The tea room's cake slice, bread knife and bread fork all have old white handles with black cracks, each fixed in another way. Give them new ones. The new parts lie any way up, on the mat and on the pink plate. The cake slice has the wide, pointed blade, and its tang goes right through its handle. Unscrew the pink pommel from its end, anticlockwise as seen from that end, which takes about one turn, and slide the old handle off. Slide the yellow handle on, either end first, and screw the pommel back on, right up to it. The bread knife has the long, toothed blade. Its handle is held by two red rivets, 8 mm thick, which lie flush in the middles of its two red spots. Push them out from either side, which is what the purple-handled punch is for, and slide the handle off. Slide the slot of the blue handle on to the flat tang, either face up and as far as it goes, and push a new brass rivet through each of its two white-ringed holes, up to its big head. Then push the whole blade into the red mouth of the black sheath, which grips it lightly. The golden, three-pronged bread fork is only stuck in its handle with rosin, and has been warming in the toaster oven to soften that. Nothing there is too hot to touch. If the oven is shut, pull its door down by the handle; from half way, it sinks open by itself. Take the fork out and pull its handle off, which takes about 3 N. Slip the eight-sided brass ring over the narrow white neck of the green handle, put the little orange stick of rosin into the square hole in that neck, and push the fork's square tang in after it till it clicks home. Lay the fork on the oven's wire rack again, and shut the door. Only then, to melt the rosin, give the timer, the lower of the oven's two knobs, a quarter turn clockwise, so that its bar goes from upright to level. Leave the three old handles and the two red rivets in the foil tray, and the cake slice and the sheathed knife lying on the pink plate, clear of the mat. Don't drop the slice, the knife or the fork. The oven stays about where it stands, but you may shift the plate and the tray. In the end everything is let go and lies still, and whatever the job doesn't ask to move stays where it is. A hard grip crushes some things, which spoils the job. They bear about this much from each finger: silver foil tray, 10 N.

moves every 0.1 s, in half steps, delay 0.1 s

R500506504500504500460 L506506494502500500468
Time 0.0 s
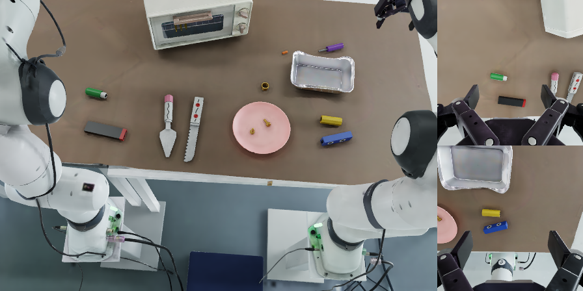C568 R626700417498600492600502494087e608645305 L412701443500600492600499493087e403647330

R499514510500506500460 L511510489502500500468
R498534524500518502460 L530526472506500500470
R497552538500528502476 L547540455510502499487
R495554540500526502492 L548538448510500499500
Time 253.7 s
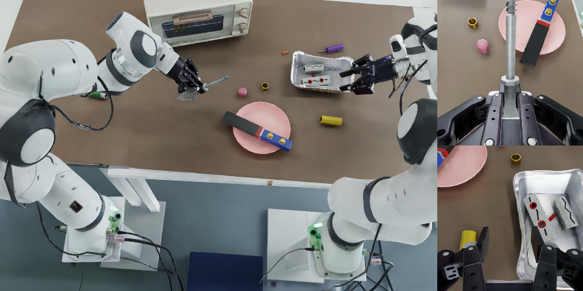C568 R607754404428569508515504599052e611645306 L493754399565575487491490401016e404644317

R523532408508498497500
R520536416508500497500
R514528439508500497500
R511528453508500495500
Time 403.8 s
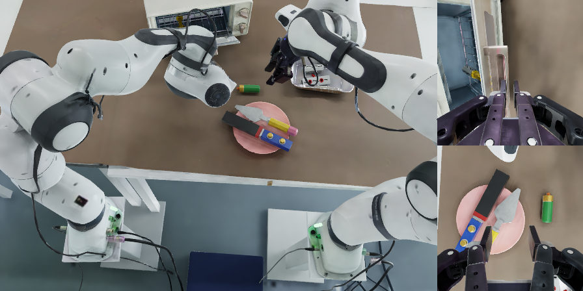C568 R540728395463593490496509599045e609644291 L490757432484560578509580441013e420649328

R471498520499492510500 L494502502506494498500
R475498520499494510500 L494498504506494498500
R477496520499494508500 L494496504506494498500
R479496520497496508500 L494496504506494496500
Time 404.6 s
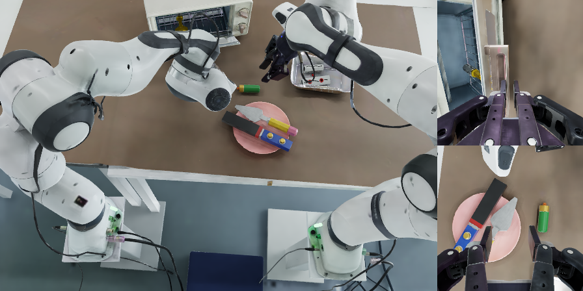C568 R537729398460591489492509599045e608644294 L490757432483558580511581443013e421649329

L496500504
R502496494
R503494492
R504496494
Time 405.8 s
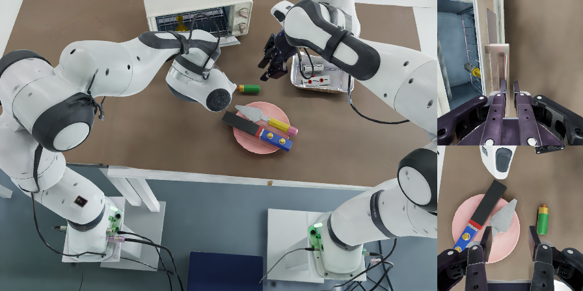C568 R536728398459590487491510599045e607644296 L489757432483557580511582444013e421649329

R442514506505482520500 L501524492512500503500
R433526513507480520500 L501528490508500501500
R423536522508478522500 L501526490504500502500
R430536525507482518500 L500516496
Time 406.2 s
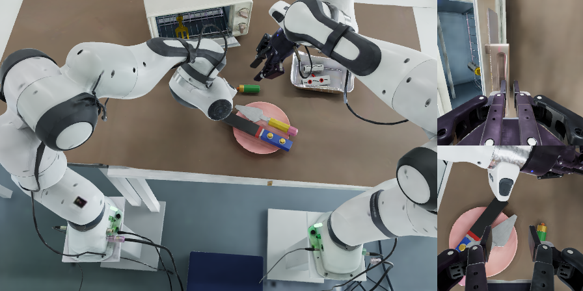C568 R528727397449584485479505598045e606644298 L490759431482552584510586449013e423650330

R442536526507486512500 L500510498
R462526525504492506500 L500504496
R472518524504496504500 L501498490
R479512522 L504488474
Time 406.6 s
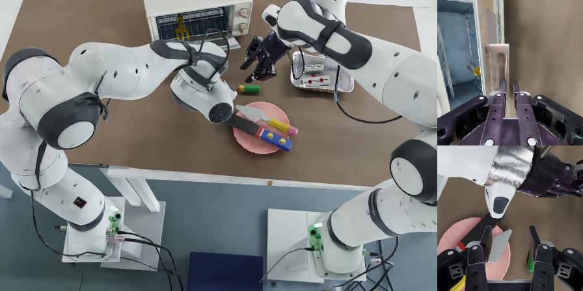C568 R523730398445582483473502596045e604644301 L490760431482551584510586450013e423650330

R481512521 L509478455
R483512519 L508466437498500498521
R483514519 L506454421498498494521
R485514517 L489448429493494486519
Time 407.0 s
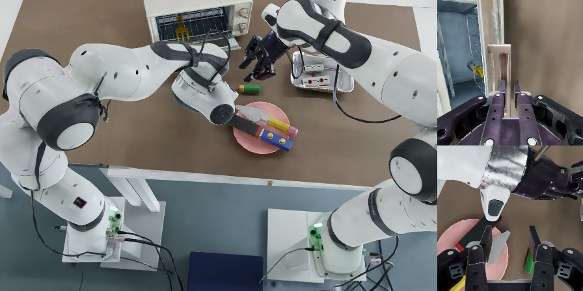C568 R522730398445582483473501596045e604644302 L491759428481551584511586450028e422649328

R489512513 L470446442490490479506
R493508509 L445452466488486471500
R498502504 L431462483483482463500
L419472496481478457500
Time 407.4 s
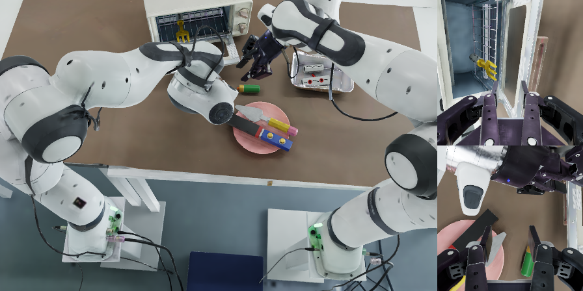C568 R520732400445582483473501596045e603644304 L486753425480556581524583449034e418647322

R502494498 L416476502481476453500
R502494496 L420478502481474453500
R502496496 L424476501481472453500
R504498494 L428474501481472453500
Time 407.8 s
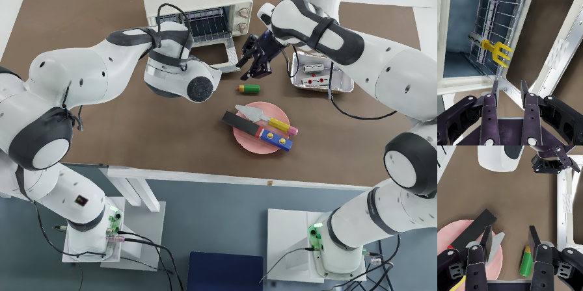C568 R520732401445582484473501596045e602644304 L472751430481567572548570448034e412645317

R504498494 L432472503481472455500
R504498494 L434472505481472457500
R504498494 L436470505483472459500
R504498494 L438468506483472461500
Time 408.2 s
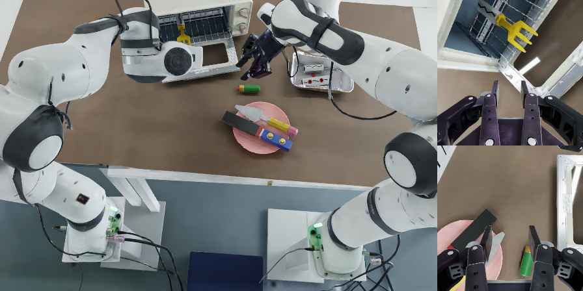C568 R520732401445582484473501596045e602644304 L459750434481577561571554454034e407644315

R504498494 L438468508483472461500
R504498494 L439466510483472461500
R504498494 L441464514485472463500
R504498494 L441460520487470463500
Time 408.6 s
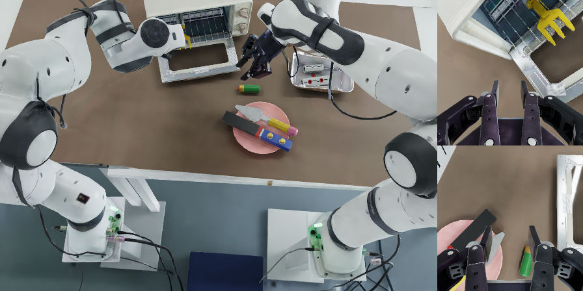C568 R520732401445582484473501596045e602644304 L447749437483585549586537465034e404644314

R504498494 L444458524487468465500
R504498494 L444458526486466467500
R504500494 L442458526486466469500
R502500496 L444460530486466471500
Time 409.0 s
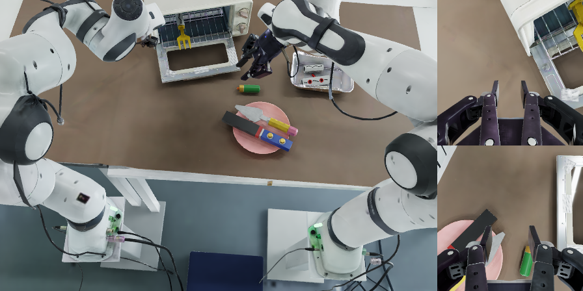C568 R521732400445582484473500596045e603644304 L435746441487591538596521483034e402644314

L444462534484466473500
L470470528491478481500
L476474530491480483500
L482478529491480483500
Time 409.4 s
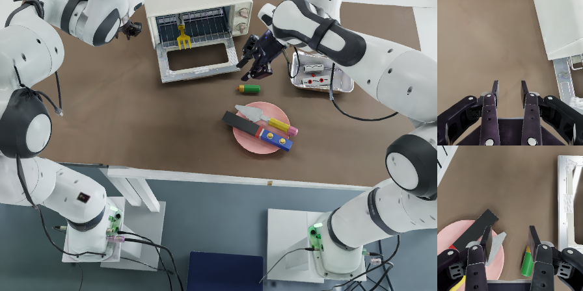C568 R521732400445582484473501596045e603644303 L424743444489595529599512499034e401644316

L482478529491480481500
L490478527495486484500
L494480527497490486500
L500480522497492488500
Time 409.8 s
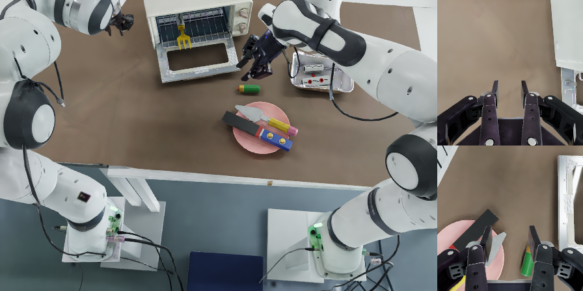C568 R521732400445582484473501596045e603644303 L419742447491597523599507510034e401644319

L501480520497492488500
L501478520499492488500
L503478520499492486500
L505480518499492488500
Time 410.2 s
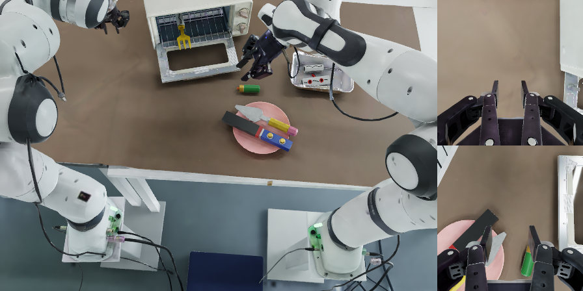C568 R521732400445582484473501596045e603644303 L416742448491598519599506515034e402645322

L505480518499494488500
L507480518499494488500
L513482515501496488500
L517482515503498490500
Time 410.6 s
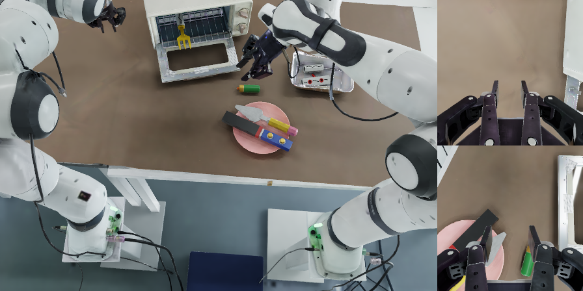C568 R521732400445582484473501596045e603644303 L413741449492598517598505520034e402645323

L521482513505500490500
L523482510505500492500
L523482510505500492500
L523482510505502492500
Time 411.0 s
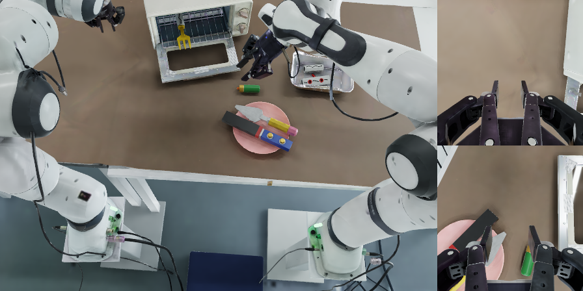C568 R521732400445582484473501596045e603644303 L413741449492598516598504520034e402645324

L521484509503502492500
L517488507504504494500
L510494503
L506498500
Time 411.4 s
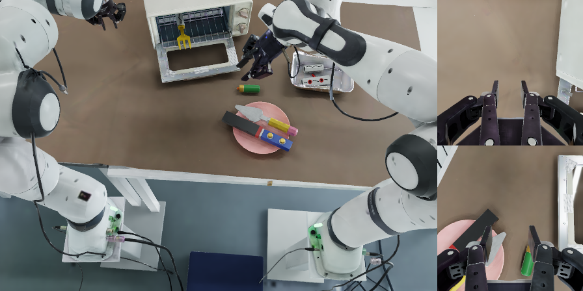C568 R521732400445582484473501596045e603644303 L415739451496598518598500521034e402645324

L502500498
hold
hold
L498500496
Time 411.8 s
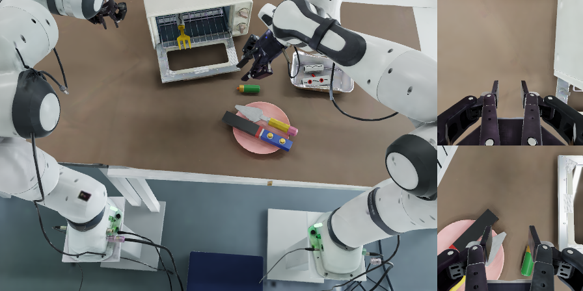C568 R521732400445582484473501596045e603644303 L416739451496598518598500519034e402645324

L498500496
L498500496
L498500496
L498500496
L498500496
L498498496
L498498498
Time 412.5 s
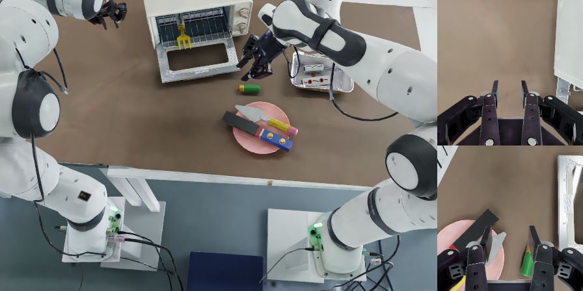C568 R521732400445582484473501596045e603644303 L416739451496598518598500519034e402645323

hold
hold
hold
hold
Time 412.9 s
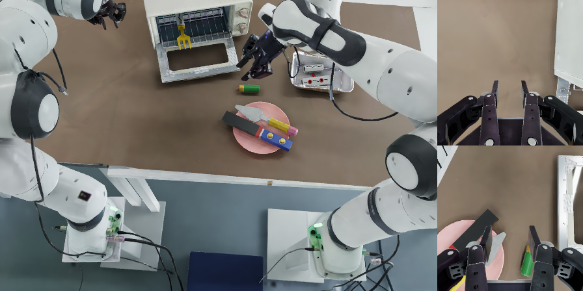C568 R521731400445582484473501596045e603644303 L416739450496598519598500519034e402645322

hold
L508502495502500502500
L515504489504500502500
L542508475510500503500
L564510463516498505500
L558508464517496507500
L566508465519496507500
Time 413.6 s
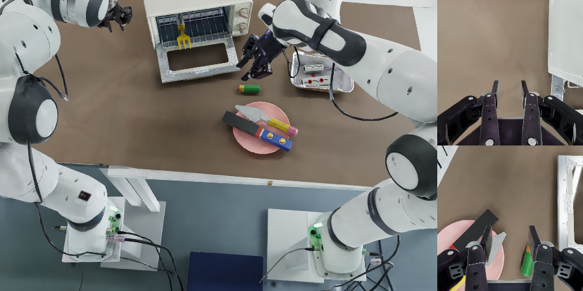C568 R521731400445582484473501596045e603644303 L423741447497597524598499518034e402645320

L570508473521496507500
L575510481523496508500
L585512488523496508500
L592514497523498506500
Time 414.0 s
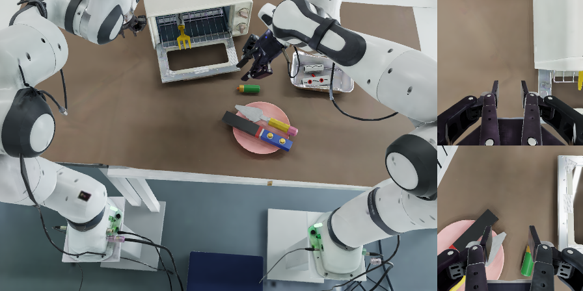C568 R521732400445582484473501596045e603644303 L434743444494594534598500518034e403644316

L592514503523498506500
L591514513525498506500
L594518521525496506500
L594522529523496506500
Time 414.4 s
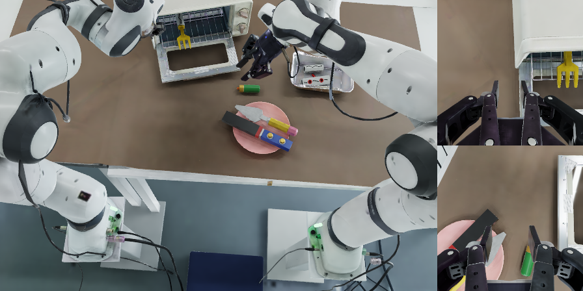C568 R521732400445582484473501596045e603644304 L447743444492589545598500517034e405644316

L595526541522496504500
L594524553522496504500
L589520562522496504500
L568516557516496503500
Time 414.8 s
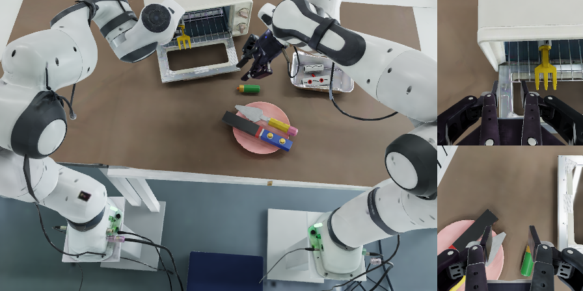C568 R521732400445582484473501596045e603644304 L460746446489583554598501518034e409645321

L558514558514498503500
L548510557514498503500
L544508553514496503500
L543508547512496501500
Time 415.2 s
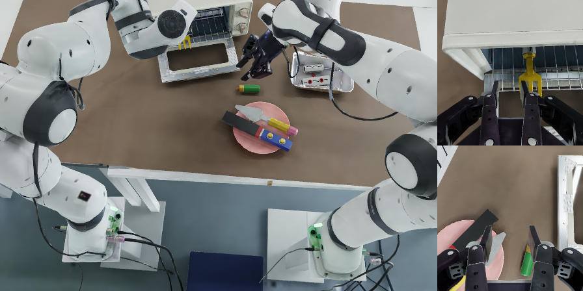C568 R521732400445582484473501596045e603644304 L466748451489580559598501517034e412647327

L541508543510496501500
L535506540510496503500
L529504536508496503500
L525504534508496503500
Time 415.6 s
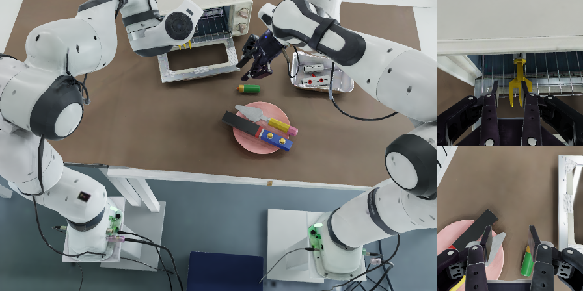C568 R521732400445582484473501596045e603644304 L470749454489578561599500517034e413648331

L523504534508496503500
L523504534510494503500
L520506533508494503500
L518506527508494503500
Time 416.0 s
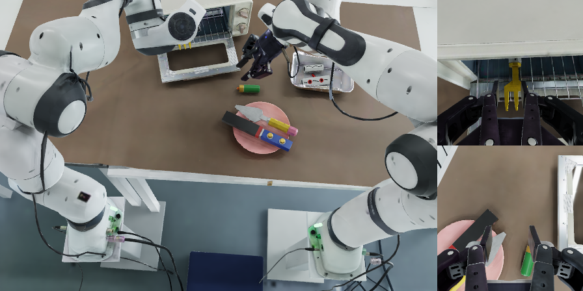C568 R521732400445582484473501596045e603644304 L472749456489577563599500517034e414649332

L516504525506494504500
L512502523506494504500
L510502521506496504500
L509502519506496504500
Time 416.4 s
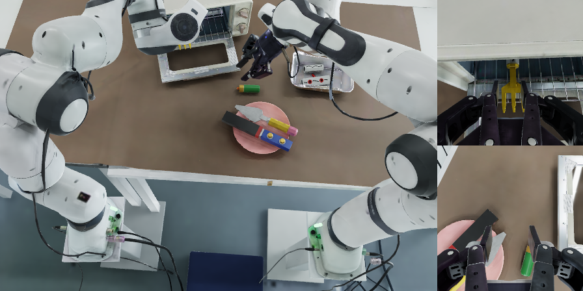C568 R521732400445582484473501596045e603644304 L472749457489577563599501517034e415649334

L509504517504496502500
L507504514
L503502510
L498500506
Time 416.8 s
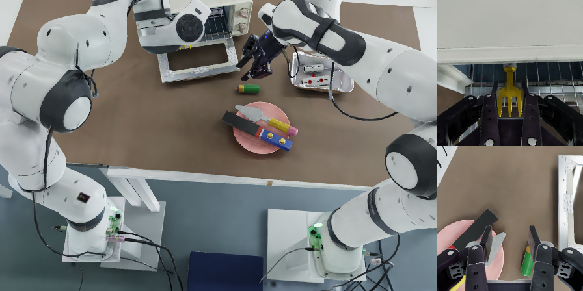C568 R521732400445582484473501596045e603644304 L474749459487575564598501519034e416650335

L494498500
L496496498
L498496496
L500496494
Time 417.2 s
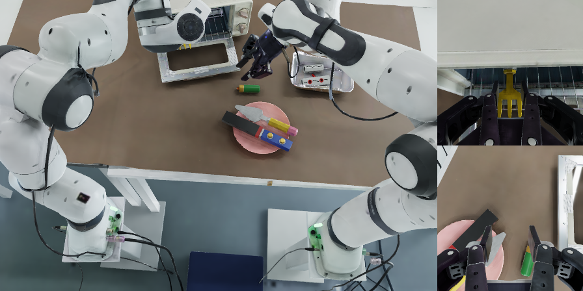C568 R521732400445582484473501596045e603644304 L474750459487575564598501519034e417650336

L500496494
L498496494
L498496496
L498496496
L498498496
L498498496
L498500496
L498500494
L498502494
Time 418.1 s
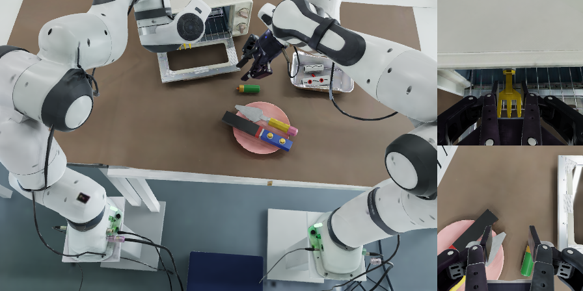C568 R521732400445582484473501596045e603644304 L474749459487575565598501519034e416650336

L498502496
hold
hold
hold
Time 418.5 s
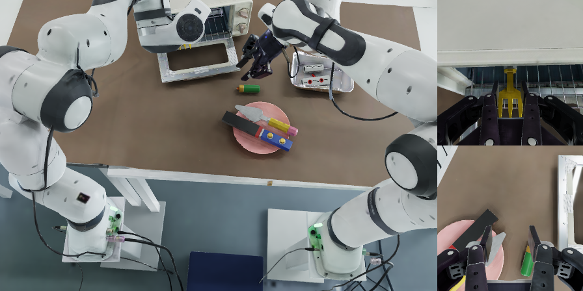C568 R521732400445582484473501596045e603644304 L473749459487575564598501519034e416650336

hold
L500504502
L498508504
L497518508
L493530515
L493540521
L496548524
L500544524
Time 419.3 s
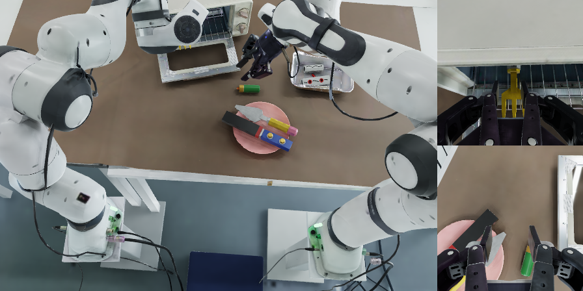C568 R521732400445582484473501596045e603644304 L471752459486575565598502519034e416650336

L504542526
L506536528
L508532529
L508524529
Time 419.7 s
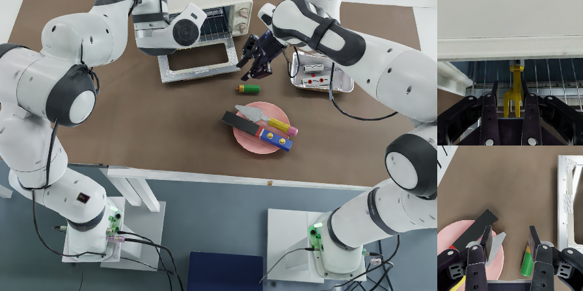C568 R521732400445582484473501596045e603644304 L470757460486576564598502519034e417651339

L510524529
L510524531
L510526531
L510524529
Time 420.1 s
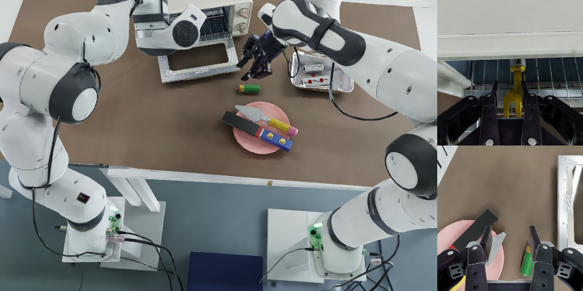C568 R521732400445582484473501596045e603644304 L470759461486576564598502519034e417652340

L510522529
L510522527
L510522525
L510522523
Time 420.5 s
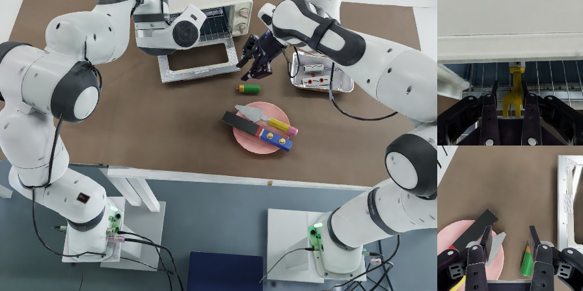C568 R521732400445582484473501596045e603644304 L470759462487575564598502519034e418653341

L510522523
L510522523
L508522522
L507520516
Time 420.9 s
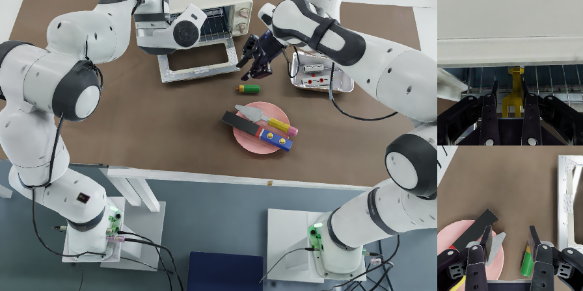C568 R521732400445582484473501596045e603644304 L471760464487575565598501519034e418653343

L505516508
L502506502
hold
L498490498
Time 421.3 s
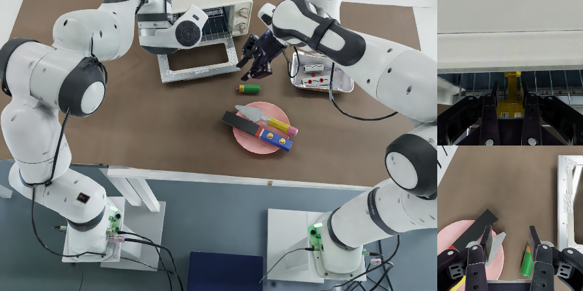C568 R521732400445582484473501596045e603644304 L472763465487576564598501519034e419655345

L496486498
L498486498
L498486496
L500488494
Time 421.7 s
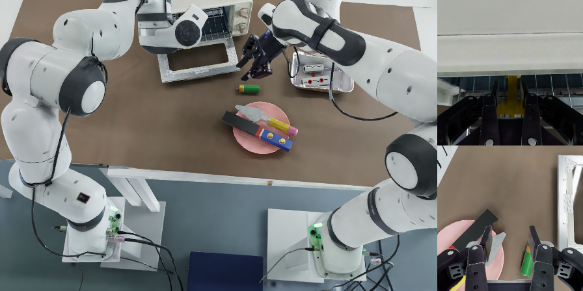C568 R521732400445582484473501596045e603644304 L471763466487576564598501519034e419655346

L500490494
L498494494
L495498492
L495502492
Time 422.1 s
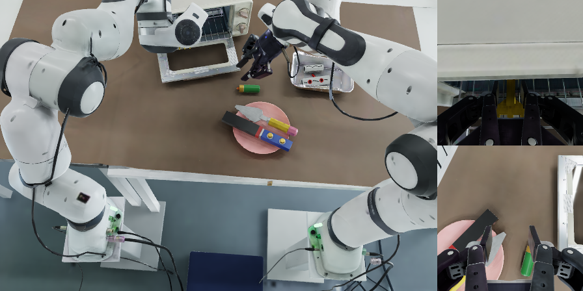C568 R521732400445582484473501596045e603644304 L472761466487575565598500519034e419655345

L495502492
L496502494
L498500496
hold
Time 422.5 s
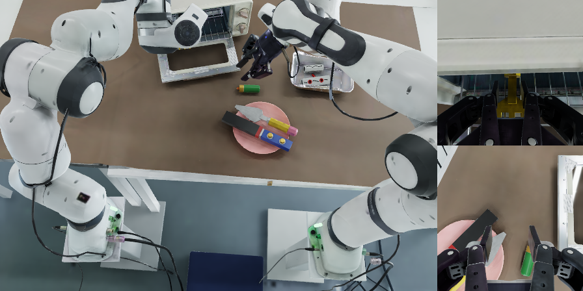C568 R521732400445582484473501596045e603644304 L471762465487575565598501519034e419655345

hold
hold
hold
L498500502500500502466
L498500502500500502466
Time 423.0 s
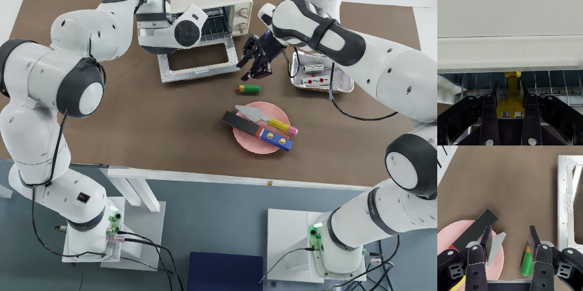C568 R521732400445582484473501596045e603644304 L472762465487575565598501518031e419654344

L496500502500500502468
L490502503500498502477
L492506503500498502486
L494506502500498502488
